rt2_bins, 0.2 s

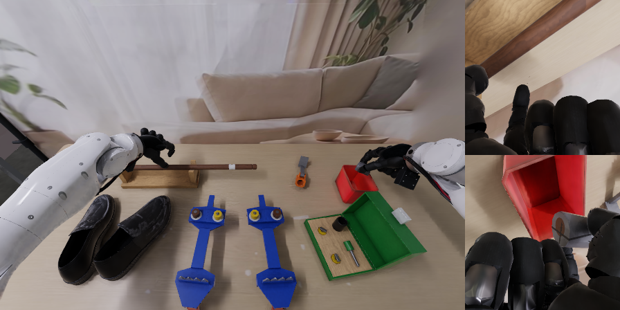R 575 -435 130, 23 67 -71, -69 62 37, 28, tips -12 -131 202, 7 -167 203, -4 -124 120, -5 -129 104, 21 -117 96. L 634 234 111, -4 -34 -94, 100 0 -4, 41, tips -25 133 205, -1 177 197, -4 128 108, 4 136 94, 15 128 80. Camera 161 -10 622, 70 1 -72, 0 -100 -1

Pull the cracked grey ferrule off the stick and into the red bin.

0 128 126 124 128 129 127 255 128 128 128 128 128 128 128 128 128 128 128 128 128 128 128 128 128 128 128 128 128 133 128 128 128 128 128 128 128 128 128 128 128 128 128 128 128
